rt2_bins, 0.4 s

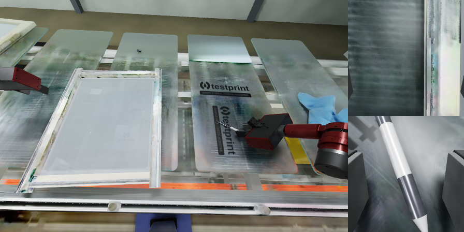R 460 -365 28, 43 35 -83, 62 -78 -1, 42. L 629 479 111, 38 -1 -92, -2 -100 0, 60. Camera 227 -34 548, 51 -6 -86, -6 -100 4

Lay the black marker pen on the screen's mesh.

0 129 127 121 127 127 128 136 128 128 128 128 128 128 54
